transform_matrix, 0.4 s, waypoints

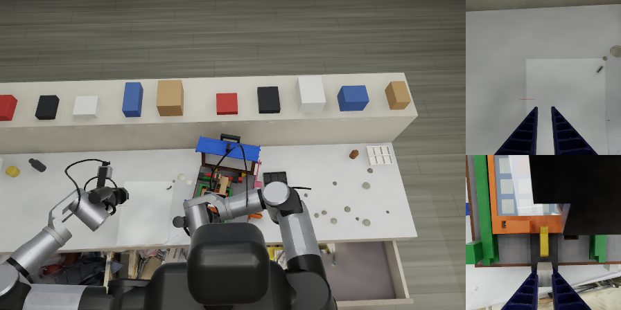R 297 51 84, 26 -7 -96, -22 -98 1, 16. L 395 377 195, 52 -1 -86, -2 -100 0, 18. Camera -1 -26 1341, 42 -2 -91, -4 -100 1
right matrix: 0.940 -0.221 0.258 0.297 -0.210 -0.975 -0.068 0.051 0.267 0.010 -0.964 0.084; gripper: 0.016
left matrix: 0.856 -0.018 0.516 0.395 -0.016 -1.000 -0.008 0.377 0.516 -0.001 -0.857 0.195; gripper: 0.018

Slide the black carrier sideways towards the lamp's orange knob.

right matrix: 0.942 -0.219 0.252 0.293 -0.208 -0.976 -0.070 0.045 0.261 0.013 -0.965 0.084; gripper: 0.012
left matrix: 0.856 -0.018 0.517 0.395 -0.016 -1.000 -0.009 0.377 0.517 -0.001 -0.856 0.195; gripper: 0.019
